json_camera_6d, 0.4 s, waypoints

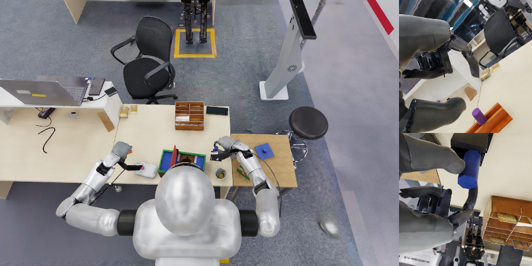R 106 97 1415, -28 46 84, -56 -79 25, 23, tips 44 129 100, 41 157 116, 15 109 55, -1 115 59, -24 114 57. L -424 116 1346, -26 12 96, -47 85 -24, 37, tips 42 -118 95, 44 -152 129, 17 -105 64, 1 -110 63, -23 -110 63. Camera 1402, 0 -48 -88
{"right": {"position": [0.106, 0.097, 1.415], "rotation": [-0.781, 0.404, -0.475, -0.560, -0.791, 0.247], "gripper": 0.023, "thumb": [0.044, 0.129, 0.100], "index": [0.041, 0.157, 0.116], "middle": [0.015, 0.109, 0.055], "ring": [-0.001, 0.115, 0.059], "little": [-0.024, 0.114, 0.057]}, "left": {"position": [-0.424, 0.116, 1.346], "rotation": [0.841, 0.515, 0.166, -0.473, 0.849, -0.236], "gripper": 0.037, "thumb": [0.042, -0.118, 0.095], "index": [0.044, -0.152, 0.129], "middle": [0.017, -0.105, 0.064], "ring": [0.001, -0.110, 0.063], "little": [-0.023, -0.110, 0.063]}}

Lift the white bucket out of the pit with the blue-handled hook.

{"right": {"position": [0.105, 0.097, 1.415], "rotation": [-0.780, 0.406, -0.476, -0.560, -0.791, 0.244], "gripper": 0.039, "thumb": [0.046, 0.122, 0.107], "index": [0.042, 0.164, 0.117], "middle": [0.015, 0.109, 0.055], "ring": [-0.001, 0.115, 0.059], "little": [-0.024, 0.114, 0.057]}, "left": {"position": [-0.425, 0.116, 1.346], "rotation": [0.841, 0.514, 0.167, -0.472, 0.849, -0.237], "gripper": 0.040, "thumb": [0.042, -0.118, 0.095], "index": [0.044, -0.152, 0.129], "middle": [0.017, -0.105, 0.064], "ring": [0.001, -0.110, 0.063], "little": [-0.023, -0.110, 0.063]}}
